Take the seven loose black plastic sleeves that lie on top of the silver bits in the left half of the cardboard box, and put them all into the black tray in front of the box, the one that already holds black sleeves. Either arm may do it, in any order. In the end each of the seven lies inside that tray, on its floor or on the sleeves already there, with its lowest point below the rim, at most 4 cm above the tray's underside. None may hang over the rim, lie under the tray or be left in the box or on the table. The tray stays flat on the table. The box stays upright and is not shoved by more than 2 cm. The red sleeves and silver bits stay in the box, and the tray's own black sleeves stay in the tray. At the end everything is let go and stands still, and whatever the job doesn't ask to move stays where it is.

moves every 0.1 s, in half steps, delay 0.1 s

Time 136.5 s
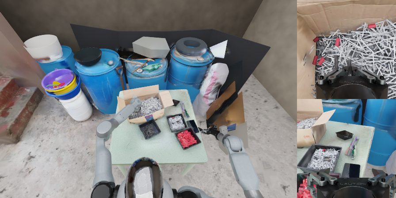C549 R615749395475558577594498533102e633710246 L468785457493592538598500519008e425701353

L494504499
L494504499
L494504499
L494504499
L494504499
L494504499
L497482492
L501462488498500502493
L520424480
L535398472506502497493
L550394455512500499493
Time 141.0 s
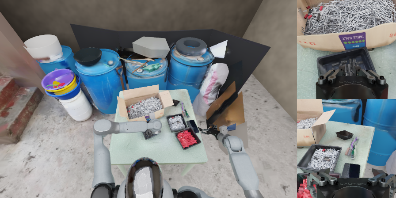C549 R615749395475558577594498533102e633710246 L501767410488585551598501521022e424687352

L431434577
L417468589496496498500
L417486595494496497500
L411502595490492497500
L409510594486490497500
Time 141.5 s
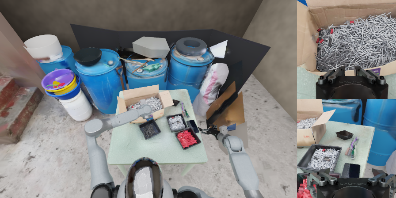C549 R615749395475558577594498533102e633710246 L484756431489587548598501521022e416684348

L415534591486490497500
L418552587486490497500
L432568565488492499500
L445568554492492499500e530558515
L465566534494496499500e521558512
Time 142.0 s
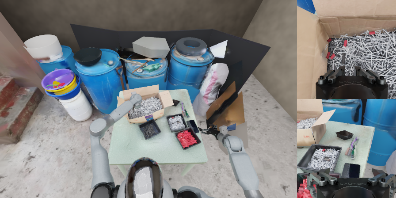C549 R615749395475558577594498533102e633710246 L465767451488592537596502527022e420690351

L478558522
L486538516
L491530509
L494516505
L498506500
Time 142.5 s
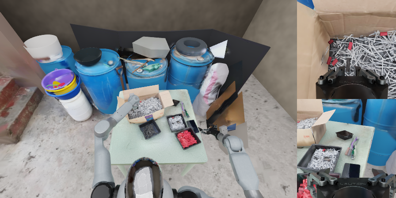C549 R615749395475558577594498533102e633710246 L460778456488593535596501528022e423699352

hold
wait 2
L496514502500500502500
L495526507
L494530505
L493524507
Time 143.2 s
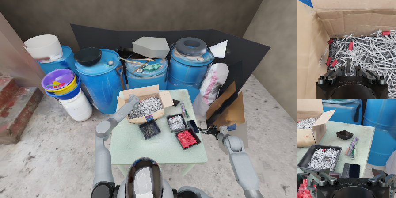C549 R615749395475558577594498533102e633710246 L460782457488593536596502528022e425700353

L495516507
L496514502e506520501
L498506500500498502478e502516500
L502506498500498500478
L498506498498500500487
